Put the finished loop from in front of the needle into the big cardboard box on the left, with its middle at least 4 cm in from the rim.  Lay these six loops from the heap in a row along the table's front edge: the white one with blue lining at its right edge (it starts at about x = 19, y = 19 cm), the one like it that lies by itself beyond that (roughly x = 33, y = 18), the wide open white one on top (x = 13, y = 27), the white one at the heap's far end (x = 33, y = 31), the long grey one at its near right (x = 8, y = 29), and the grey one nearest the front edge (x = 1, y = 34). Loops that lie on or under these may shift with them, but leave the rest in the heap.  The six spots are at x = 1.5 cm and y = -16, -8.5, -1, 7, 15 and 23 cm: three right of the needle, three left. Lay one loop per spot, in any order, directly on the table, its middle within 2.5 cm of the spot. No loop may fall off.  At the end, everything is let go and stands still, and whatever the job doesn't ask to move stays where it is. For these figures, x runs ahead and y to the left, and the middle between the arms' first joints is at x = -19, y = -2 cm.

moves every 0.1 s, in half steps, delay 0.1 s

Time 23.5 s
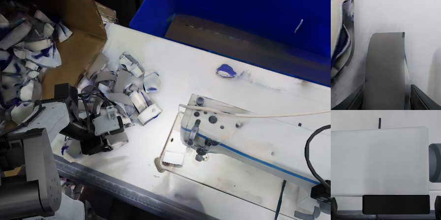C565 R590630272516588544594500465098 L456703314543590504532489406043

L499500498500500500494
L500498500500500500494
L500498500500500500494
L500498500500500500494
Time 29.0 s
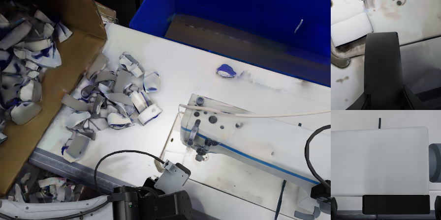C565 R590630272516588544594500465098 L504693278536582545582495444028

L600472493513470479500
L580474497513476479500
L578478495509478481500
L577486493504480486500
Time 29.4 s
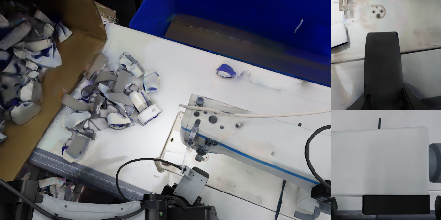C565 R590630272516588544594500465098 L515691275534581548587493451028

L592490485502484491500
L568492490502488493500
L562498485498490499500
L567504480492492502500
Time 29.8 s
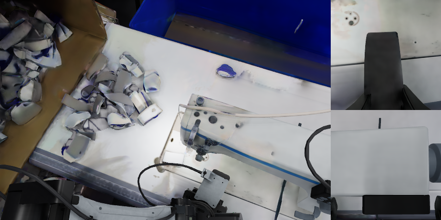C565 R590630272516588544594500465098 L528689272534581547589489455028

L582512469485496507500
L563514473489498503500
L558522470487498506500
L556530471486500508500
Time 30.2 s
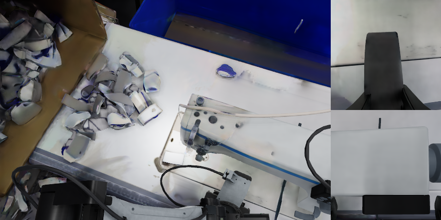C565 R590630272516588544594500465098 L539688269532585542589488457028

L566532470486500508500
L549528475489500505500
L528538487493498504500
L515546495
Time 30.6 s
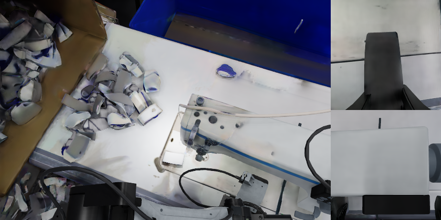C565 R590630272516588544594500465098 L548690266529589534589488456028

L515552500
L518548503
L518540505
L519538509503496497500
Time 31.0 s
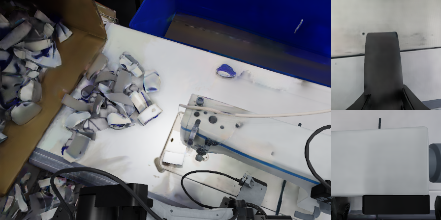C565 R590630272516588544594500465098 L548696264525592531589491456028

L517538509505496494500
L516540512505496496500
L516540512505496494500
L512540513505496496500
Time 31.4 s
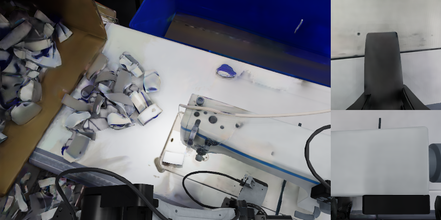C565 R590630272516588544594500465098 L549697265526591531589490456028

L508536512505496496500
L505534509506496498500
L503532510506496498500
L503532510506496500500
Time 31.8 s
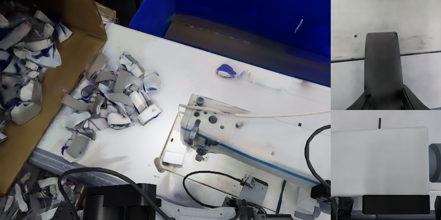C565 R590630272516588544594500465098 L550698265527591531589489456028

L503532510506496500500
L502526508506496500500
L503512510506498498535
L505500509505498496535
